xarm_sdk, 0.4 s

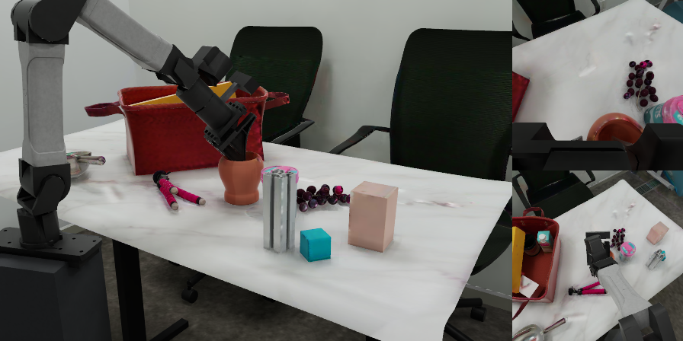R 323 -251 73, 41 -54 -74, -80 -61 0, 46. Camera -736 -593 432, 91 26 -32, 27 -96 -1
arm.set_servo_cartesian([323.1, -250.5, 72.7, 179.7, -42.5, -52.5])
arm.set_gripper_position(527)

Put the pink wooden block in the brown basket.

arm.set_servo_cartesian([331.2, -266.8, 147.7, 183.9, -46.0, -60.4])
arm.set_gripper_position(533)
